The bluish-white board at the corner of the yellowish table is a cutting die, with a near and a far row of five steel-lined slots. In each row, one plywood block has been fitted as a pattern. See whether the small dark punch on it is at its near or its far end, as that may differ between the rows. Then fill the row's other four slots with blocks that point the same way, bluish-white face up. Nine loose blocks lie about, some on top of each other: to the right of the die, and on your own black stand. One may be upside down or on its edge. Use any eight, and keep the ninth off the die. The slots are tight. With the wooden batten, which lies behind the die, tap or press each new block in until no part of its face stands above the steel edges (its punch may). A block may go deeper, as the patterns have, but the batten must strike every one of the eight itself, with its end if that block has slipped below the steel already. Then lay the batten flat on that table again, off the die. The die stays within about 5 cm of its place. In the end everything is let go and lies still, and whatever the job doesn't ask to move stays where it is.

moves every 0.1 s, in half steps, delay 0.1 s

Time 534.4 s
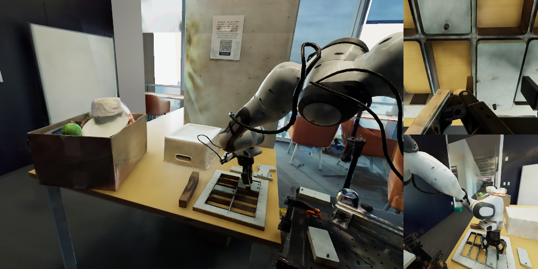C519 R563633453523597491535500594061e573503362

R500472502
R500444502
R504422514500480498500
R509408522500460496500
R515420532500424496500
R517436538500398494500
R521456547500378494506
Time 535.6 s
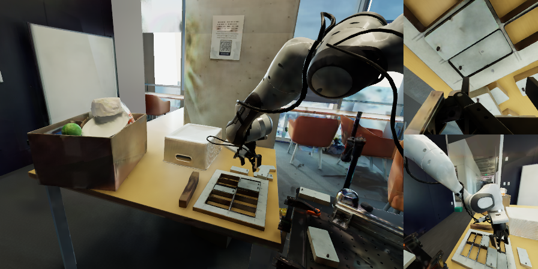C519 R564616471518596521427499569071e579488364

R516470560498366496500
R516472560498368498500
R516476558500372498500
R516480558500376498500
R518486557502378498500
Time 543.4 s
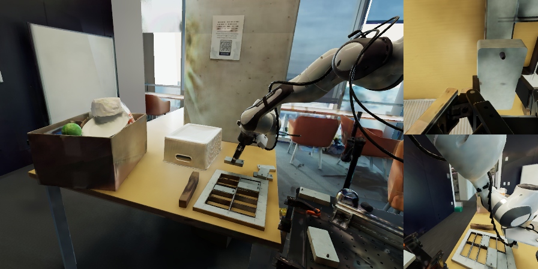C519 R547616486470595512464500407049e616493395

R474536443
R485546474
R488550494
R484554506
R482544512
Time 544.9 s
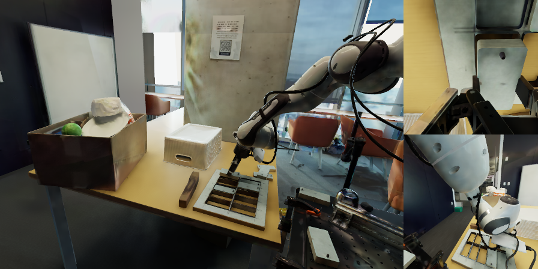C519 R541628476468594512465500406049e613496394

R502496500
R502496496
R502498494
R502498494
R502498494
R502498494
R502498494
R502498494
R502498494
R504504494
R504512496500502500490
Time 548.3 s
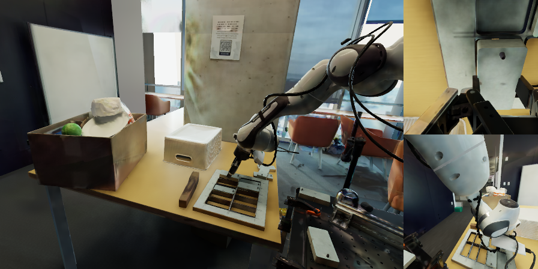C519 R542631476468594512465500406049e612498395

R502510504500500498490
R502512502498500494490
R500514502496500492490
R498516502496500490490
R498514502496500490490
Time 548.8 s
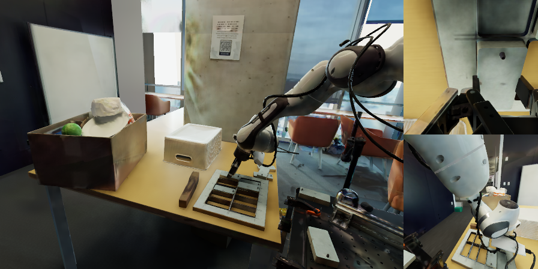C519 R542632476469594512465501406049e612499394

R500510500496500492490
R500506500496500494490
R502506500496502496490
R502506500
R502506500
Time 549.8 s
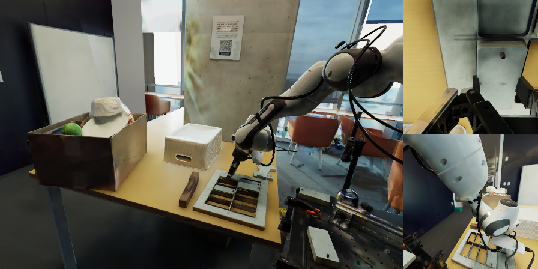C519 R542633476472595511465500406049e610500394

R500504500
R500504500
R500504500500500500514
R500502500500500500512
R500500500500500500512
R500498500500500500508
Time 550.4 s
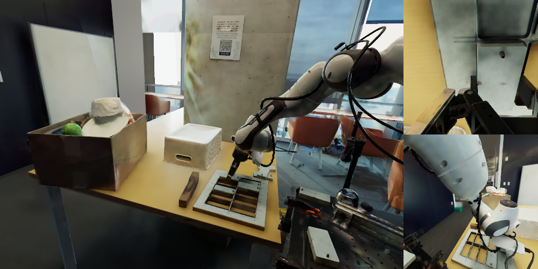C519 R542634476472596511465500406061e609500394

R500494502
R502492502
R502492500
R502494498
R502494498
R502494498
R502494498
R502466498
R504438498
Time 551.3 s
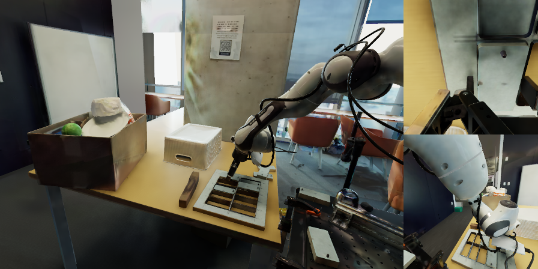C519 R542634477472595511465500406061e609500394

R522414499496516498500
R542402495492532496500
R580408496486568490507
R608418497482596486507
R624430497478616483512
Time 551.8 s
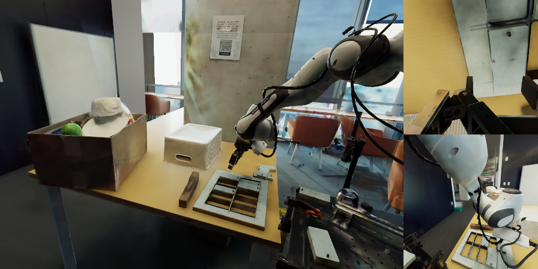C519 R547620482477596515446501416065e609490391

R628438497478626485506
R630448498476630491505
R630458500474632495500
R632470502474632501500
R630476506472632503500
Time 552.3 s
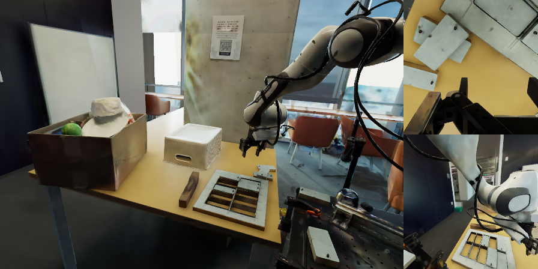C519 R574607487499599512401500489074e604480384

R606502507476616505500
R582524506480598505500
R542556503486562506500
R516582500490534506500
R498576498494516506500
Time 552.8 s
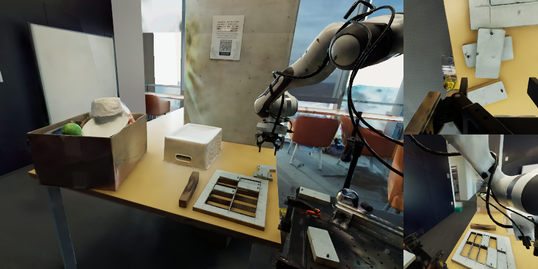C519 R592606489502600502410501544074e606480385

R488560498494506506500
R484538502496504506500
R484524504498502506500
R486520502498502508500
R488520500498500506500
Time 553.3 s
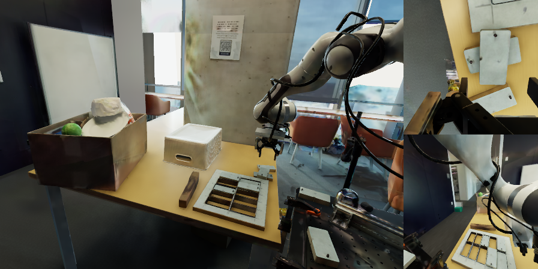C519 R592611489503600501412502547074e605485387

R490520498496500506500
R494516498
R496510500
hold
hold
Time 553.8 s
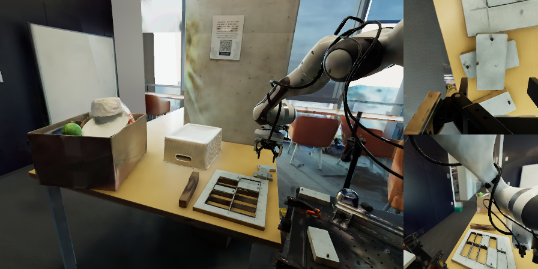C519 R591614489501600500412500548074e606486388

R500496498
R500496498
R500498496
R502498496
R502498496
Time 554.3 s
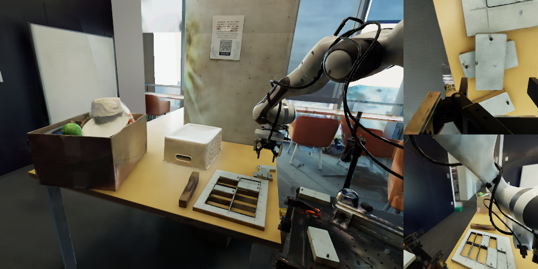C519 R591614489500600500412500547074e606487388

R502498496
R502498496
R502498496
R500528498
R500558498
R500582498
R500596506
R500592516
R497586522508498500500
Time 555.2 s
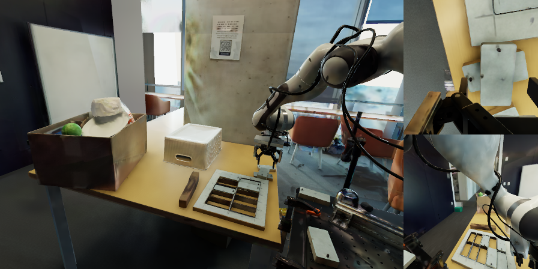C519 R591625485500600496412502547074e606492390

R495558524508498500500
R493536524508500500500
R493516524506500500500
R493506522506500502500
R495504520506500500500
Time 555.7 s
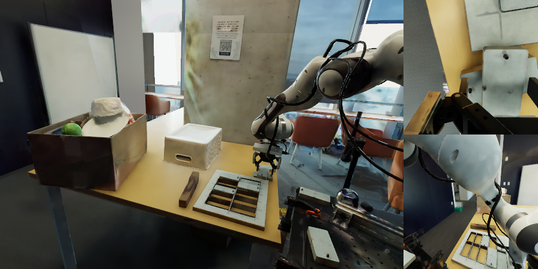C519 R591632486501600498412502547074e606498392

R498506516
R498508514
R498510510
R498508506
R500504502
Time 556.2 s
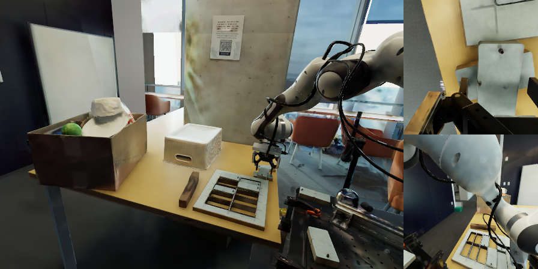C519 R591633488500600500411501546074e606500392

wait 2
R500496500
R500496498
hold
R500498498
R500498498
R500498498
R500498498
R500498498500502500460
R500498498500502500460
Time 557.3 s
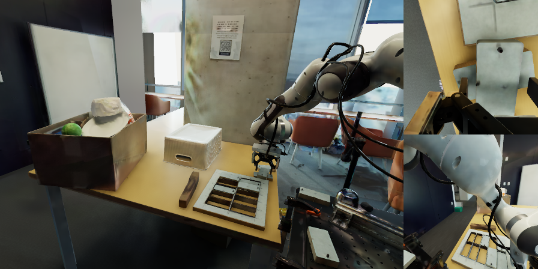C519 R590633489500600500412500547072e606500392

R500498498500500500460
R500498498500500500460
R502498498500500500460
R502498498500500500460
R502498498500500500460
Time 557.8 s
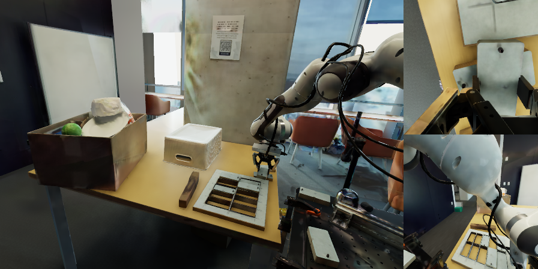C519 R590633489500600500412500547049e606500392

R502498498500500500460
R502498498
R502498498
R502498498
R502498496
R500466496
R500436498
R488404482500486500490
R479386463498470500490
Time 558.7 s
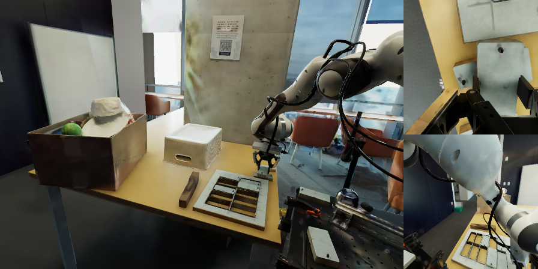C519 R590627490500600501412499547049e606495391

R454404417494430498490
R435430380492394498490
R422458352492370498490
R420476344494360498490
R424488344496356498490
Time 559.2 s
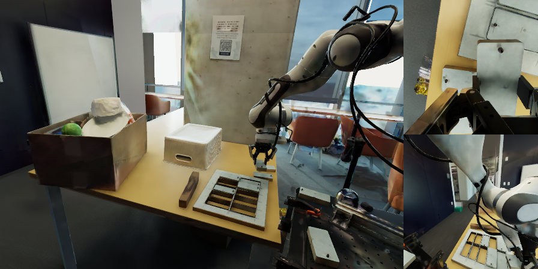C519 R578615476500600499400500499049e605480385

R428494348496354496490
R432500356498356496490
R434504366498358496490
R453514399500384498490
R470524429500408498490
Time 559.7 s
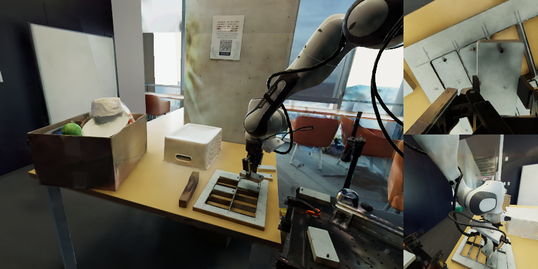C519 R561616448503600497438499422049e603470377

R491540464500444498490
R504554488502468498490
R508564506502484498490
R508572514502490498490
R504558518502494498490
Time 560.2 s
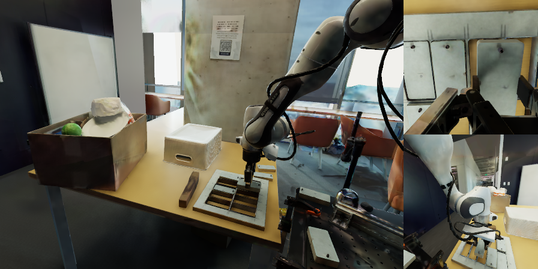C519 R558623438504600497463499407049e602471377

R501542524504494500490
R497526528
R497516530
R499512528
R499512526
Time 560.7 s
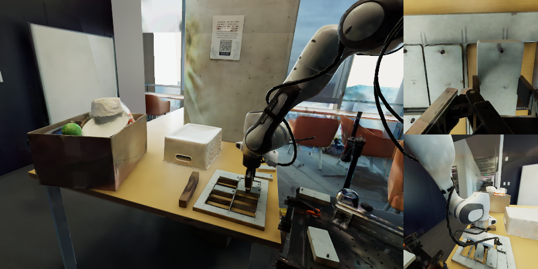C519 R558627438504600497464499407049e601474378

R501514524
R504514518
R504510510
R502504504
R498498498
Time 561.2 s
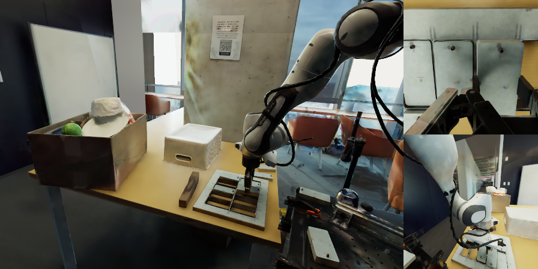C519 R558629441504600499466500406049e600476379

R498496496
R498494496
R502496496
R502496498
R504496498
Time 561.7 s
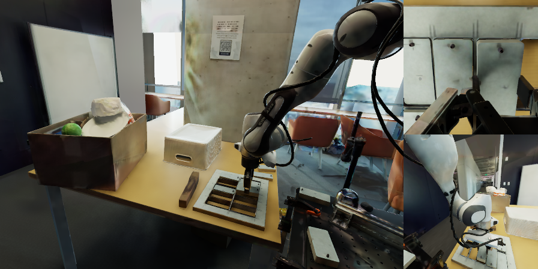C519 R558629441505600499467501406049e599477379

R502496496
R502496496
R500496496
R500504496
R502512496
R502512496
R502514496
R500514496
R500514496
R500512498
R500512498
R500510500
R498508500
R498504502
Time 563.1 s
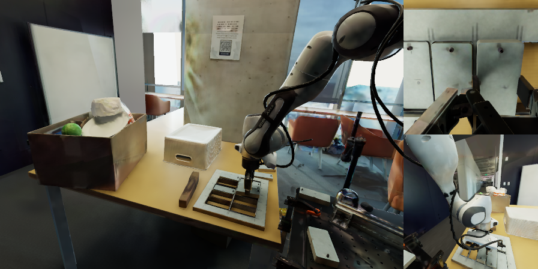C519 R559630441505600499466500406049e599477379

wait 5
R498500502
R498502500
R496506500
R496508500
R494510500
R492510502
R494512500
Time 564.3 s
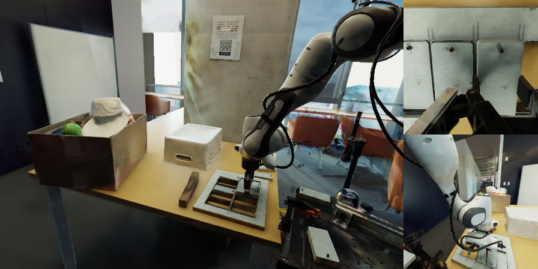C519 R558631441504600499466501406049e599478380

R494512500
R496512500500500502490
R496512500500500506490
R498514500502500508490
R500516500502500510490
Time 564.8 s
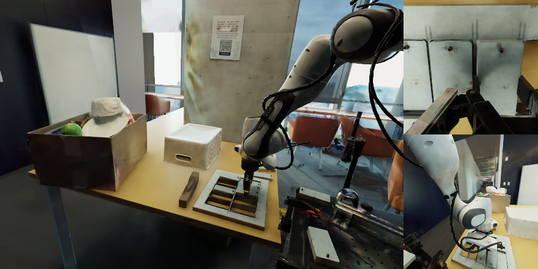C519 R557632441503600499465500406049e599479380

R502512500502498508490
R502512500502498506490
R502510500
R502510500
R502510500
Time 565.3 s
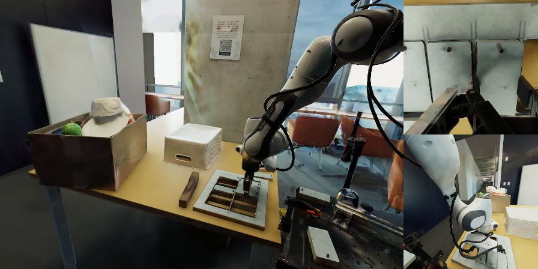C519 R557633441501600499464499407049e600479381

R502510500
R502510500
R502510500
R502510500
R502510500
R502510500
R502510500
R502510500
R502510500502496502514
R502510500502496502512
R502510500502496502512
R504508504502496502508
R506506510
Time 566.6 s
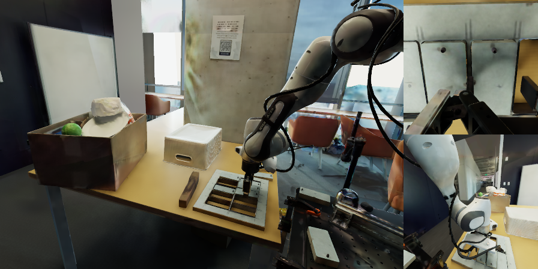C519 R557633440500600499464499407061e600479381

R506506510
R506506510
R506506510
R506504510
R506504510
R506504510
R508476512
R508446512
R523416535
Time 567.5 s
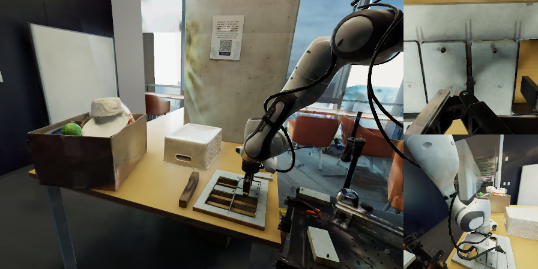C519 R557633440500600499464499407061e602478381

R540388557502494500500
R572388584498490498500
R595400599494488496500
R605420613494488496505
R605436621494486496505
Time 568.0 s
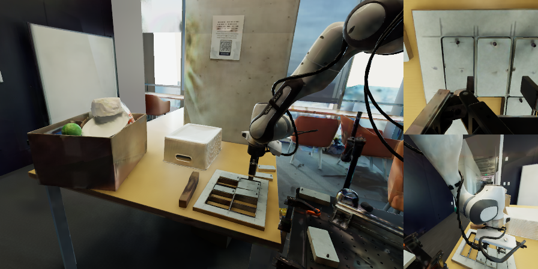C519 R566618456498600503466502406061e609473382

R599452623492486496500
R593462627492486498500
R579492618492486498500
R567520610492486498500
R538554573492488498500
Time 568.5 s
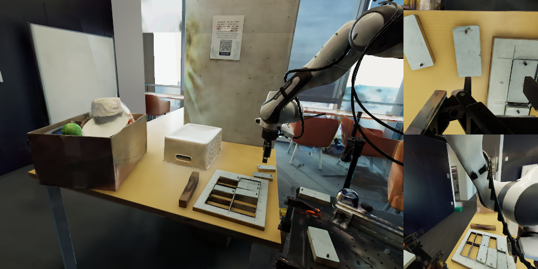C519 R589609483499600503472503404066e620476389

R513574540494490498500
R492562514494492498500
R484538502494494498500
R486512502496494498500
R490496504496494498500
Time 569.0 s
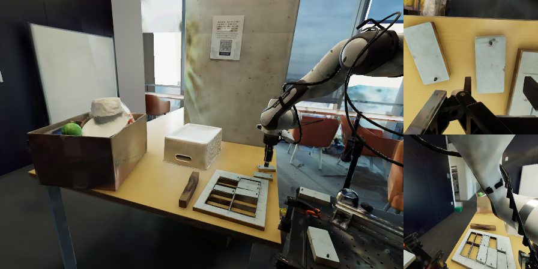C519 R592619488499600501473501404066e622486394

R492492500496494498500
R494492496496496498500
R496496494496496498500
R500500494
R502500494
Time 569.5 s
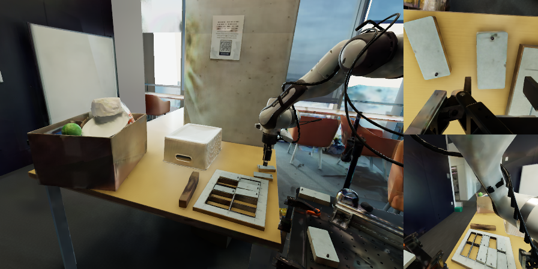C519 R590618489499600500475500403066e621487394

R502500496
hold
hold
hold
R500530500
R500560500500498498500
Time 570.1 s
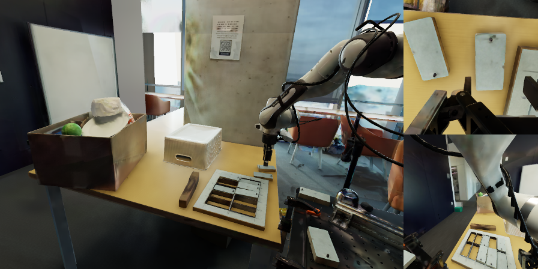C519 R591619488500600500476500403066e621488395

R500584502
R500596508502496500500
R498590514
R497580520506498502500
R497552522506498502500
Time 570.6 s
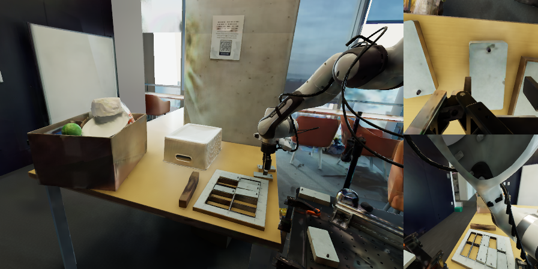C519 R591633486501600497477497403066e620496397

R495528522506500502500
R495510520506500502500
R498506518506500502500
R498506514
R498506512
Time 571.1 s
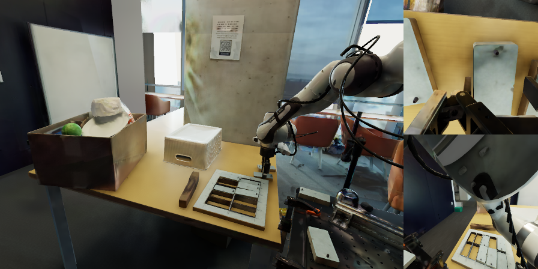C519 R591637487501600498478498403066e620501398

R498504510
R500502506
hold
hold
hold
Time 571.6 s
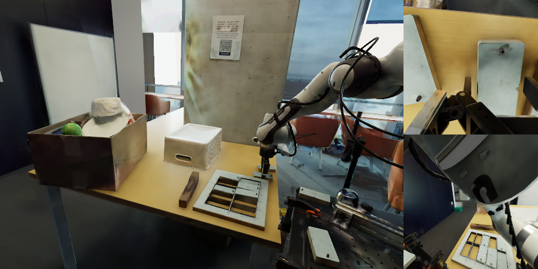C519 R590637489500600500478500402066e620502398

hold
hold
R502500498500500500460
R502500498500500500460
R502500498500500500460
R502500498500500500460
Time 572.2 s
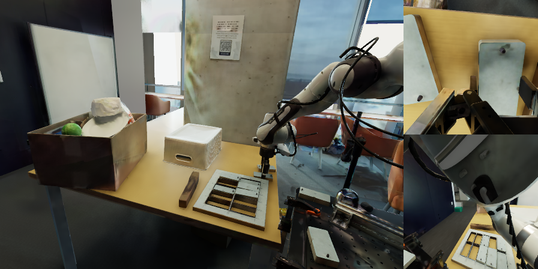C519 R591637489500600500478500402051e620502398

R502500498500500500460
R502500498500500500460
R502500498500500500460
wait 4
R500472498
R500444498
R486408490
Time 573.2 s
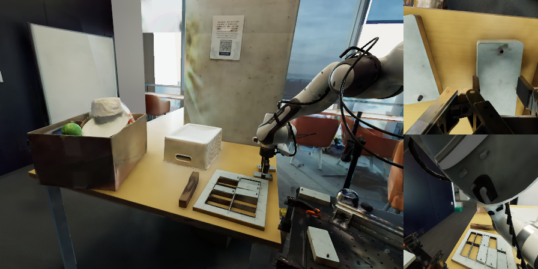C519 R591637489500600500478500402049e620501398

R471378479500502500490
R425382454498506500490
R386400427496510502490
R355428404494514502490
R341450394494516502490
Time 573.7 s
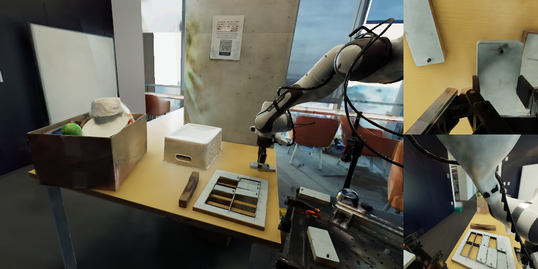C519 R578620486498600503478502403049e616489393

R339466396494518502490
R343474404496518502490
R350480414498520504490
R358486422500520504490
R390502439500518504490
